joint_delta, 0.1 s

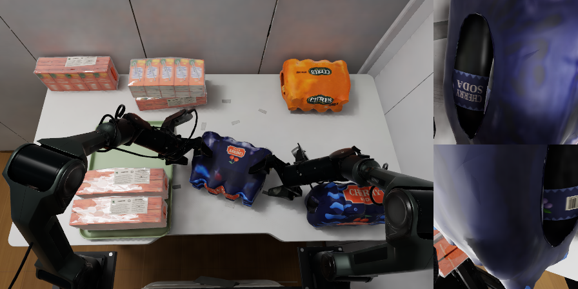R joints -3 97 -32 64 54 -29, 223 -152 100, 3 75 -66, -40 -59 -70, 100. L joints -20 114 -60 -65 48 34, 300 34 90, -5 -70 -71, -5 -71 70, 100. Camera 2 -2 862, 40 -3 -92, -1 -100 2

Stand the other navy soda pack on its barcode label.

R490487512495484495499 L509483523488507518500
